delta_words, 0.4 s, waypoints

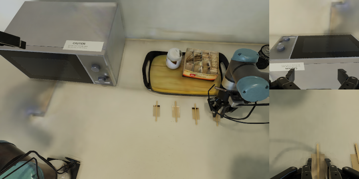R 337 751 241, -4 93 -37, -99 0 11, 29. L -409 347 352, 7 87 48, -99 -1 17, 88. Camera 778, -7 89 46, 100 8 0

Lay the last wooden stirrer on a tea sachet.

R right 59 up 106 near 9 tipaway 8 tipright 1 open 1 L open 1
